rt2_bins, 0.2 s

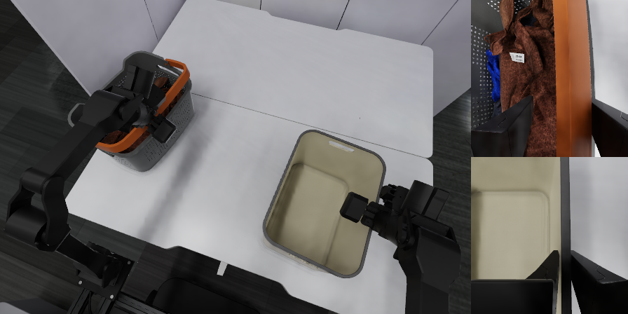R 323 -352 200, 46 -3 -89, -17 -98 -5, 6. L 434 312 213, 47 21 -86, -27 -89 -37, 41. Camera 96 -51 843, 40 11 -91, 27 -96 0

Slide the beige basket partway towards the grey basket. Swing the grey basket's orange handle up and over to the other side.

0 130 148 128 129 127 125 255 130 134 147 121 130 127 131
